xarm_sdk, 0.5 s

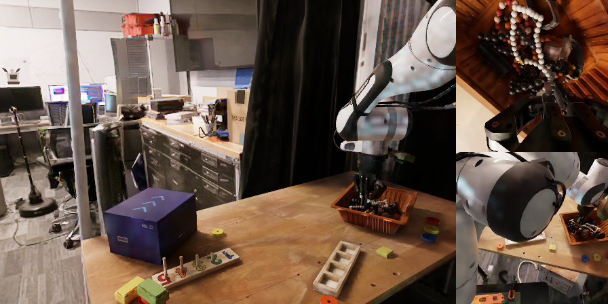R 466 -431 61, 0 2 -100, -84 53 1, 7. Camera 128 478 466, 70 -67 -25, -69 -72 -3
arm.set_servo_cartesian([465.7, -430.7, 61.0, 179.3, 0.8, -122.3])
arm.set_gripper_position(77)

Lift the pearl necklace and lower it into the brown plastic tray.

arm.set_servo_cartesian([467.3, -432.3, 54.4, 179.8, -0.3, -122.9])
arm.set_gripper_position(313)
